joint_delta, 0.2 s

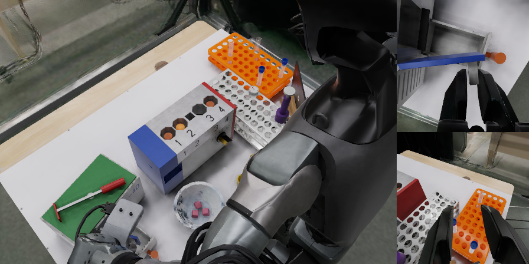R joints 17 -57 -29 -20 53 19 40, 259 -250 243, 79 49 -38, 52 -86 -2, 29. L joints 11 79 -5 15 -17 -3 -58, 150 330 74, 11 -31 -95, -90 -44 4, 11. Camera -75 345 773, 41 -36 -84, -66 -75 0

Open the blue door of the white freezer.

R500500500500500500500501 L465499477575555411484495
